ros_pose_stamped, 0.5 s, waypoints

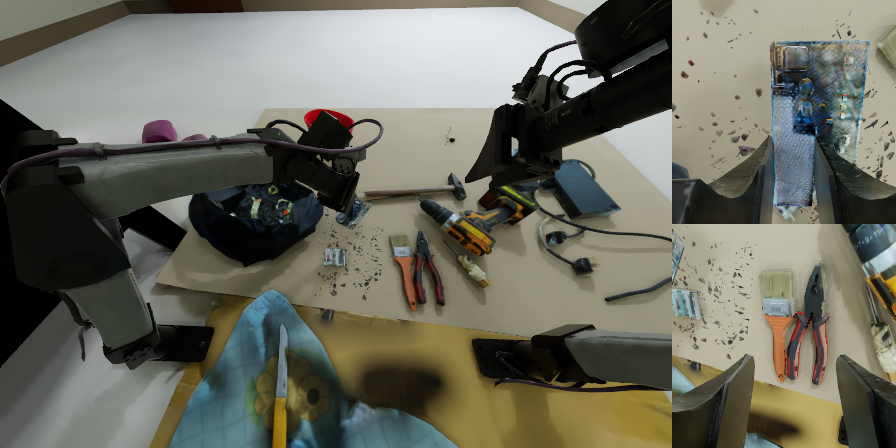R 293 -271 247, 41 28 -87, 2 -96 -29, 53. L 319 -11 101, 29 -52 -80, -57 -77 30, 23. Camera 15 -2 510, 53 4 -85, 4 -100 -2
right_pose: {position: {x: 0.2928, y: -0.2709, z: 0.2474}, orientation: {x: -0.967, y: 0.020, z: -0.208, w: 0.148}}
right_gripper: {position: 0.0529}
left_pose: {position: {x: 0.3187, y: -0.0115, z: 0.1006}, orientation: {x: 0.913, y: -0.258, z: 0.221, w: 0.224}}
left_gripper: {position: 0.0229}

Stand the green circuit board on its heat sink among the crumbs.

right_pose: {position: {x: 0.3035, y: -0.1780, z: 0.2355}, orientation: {x: -0.943, y: 0.053, z: -0.210, w: 0.252}}
right_gripper: {position: 0.0387}
left_pose: {position: {x: 0.3172, y: -0.0027, z: 0.1217}, orientation: {x: 0.921, y: -0.102, z: 0.244, w: 0.285}}
left_gripper: {position: 0.0000}
